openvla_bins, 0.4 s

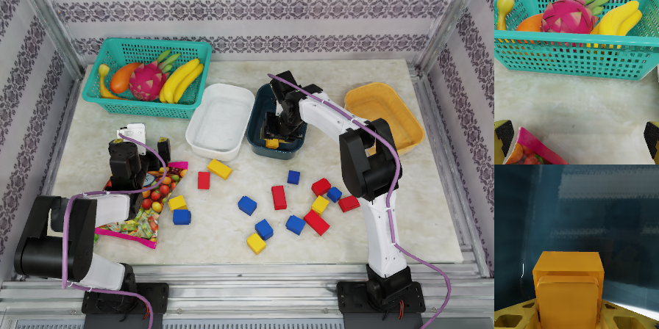R 75 -78 1090, -28 31 91, 96 13 25, 31. L -279 -62 1011, -5 -63 78, 100 -2 4, 93. Camera 953, -1 -49 -87

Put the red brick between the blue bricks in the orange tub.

128 128 128 128 128 128 143 128 128 128 128 128 128 255
